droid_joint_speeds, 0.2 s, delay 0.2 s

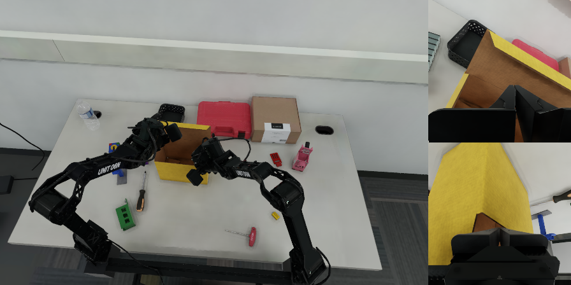R joints 43 128 75 7 -12 -12, 373 60 187, 36 61 -70, -86 51 0, 0. L joints -25 94 52 2 -15 -45, 419 189 311, 79 -9 -60, 24 -86 45, 0. Camera -138 -41 1136, 55 3 -84, 9 -100 2

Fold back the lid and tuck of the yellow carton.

[0.00, -0.01, 0.00, -0.01, 0.00, 0.00, 1.00, 0.10, -0.10, 0.13, -0.49, 0.20, 0.63, 1.00]
